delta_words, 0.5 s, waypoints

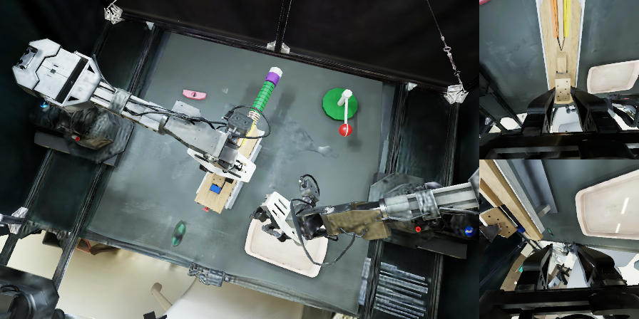R 48 796 45, -60 80 6, 62 51 -60, 40. L -47 758 165, 0 100 3, 90 1 -44, 29. Camera 936, 0 97 25, 100 0 0

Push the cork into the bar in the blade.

R right 0 close 1 L down 11 near 1 close 29
